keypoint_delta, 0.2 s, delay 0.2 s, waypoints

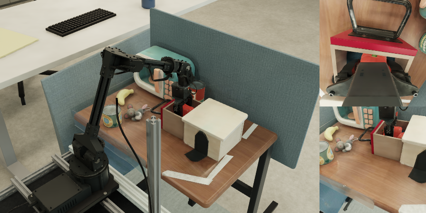R 78 670 929, 4 100 -4, 54 1 84, 52. Camera 734, 0 58 82, 100 0 0

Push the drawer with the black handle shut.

R493452503502500506498499498
